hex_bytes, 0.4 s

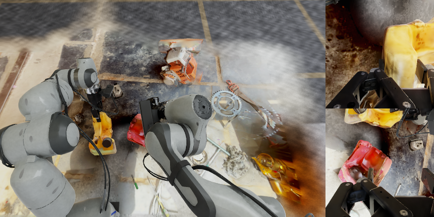R -59 692 333, -50 81 30, -17 -44 88, 76. L -355 939 444, 7 83 -55, 7 -56 -83, 52. Camera 1071, 1 88 48, 100 -1 0

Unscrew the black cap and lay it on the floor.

96F8458F280080080021466996D6E57B1A01538DDC
